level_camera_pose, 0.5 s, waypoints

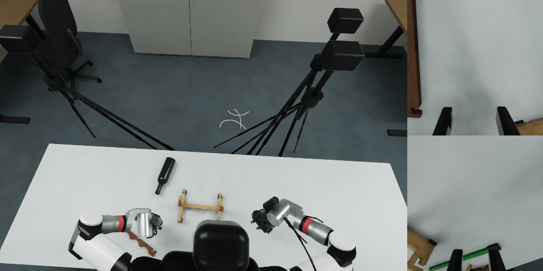R 295 1274 172, -9 100 3, 66 8 -74, 28. L -266 1323 163, -18 97 16, 38 -8 92, 44. Camera 1395, 1 87 50, 100 -1 0
R574818293491600503566508426028 L433831291482597516538492592044

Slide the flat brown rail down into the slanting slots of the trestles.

R584816285505600507584500445028 L418833268447577536554499584045
